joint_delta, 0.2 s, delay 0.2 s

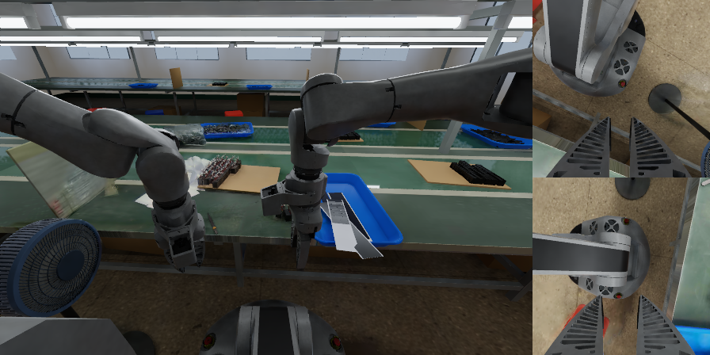R joints 14 -33 -99 -121 46 -79 47, 146 -57 95, 0 0 -100, 99 10 0, 59. L joints -50 56 154 -139 8 10 -58, 129 224 69, 15 8 -99, -43 90 0, 31. Base. Camera -239 25 550, 86 0 -51, 1 -100 0

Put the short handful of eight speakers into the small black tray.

R500500500500500500500501 L500500500500500500500499 B520499504
